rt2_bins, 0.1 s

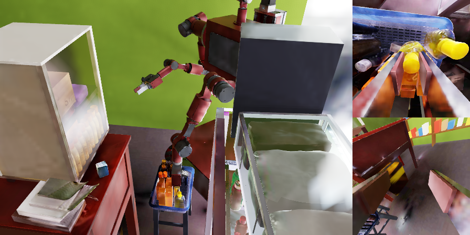R 387 -408 663, 93 1 -36, -11 -95 -30, 56. L 485 167 426, 0 0 -100, 60 80 0, 19. Camera 1019 955 1481, -46 -69 -56, -83 56 0

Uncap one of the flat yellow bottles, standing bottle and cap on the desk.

0 131 147 132 126 127 135 106 126 129 145 128 128 128 255
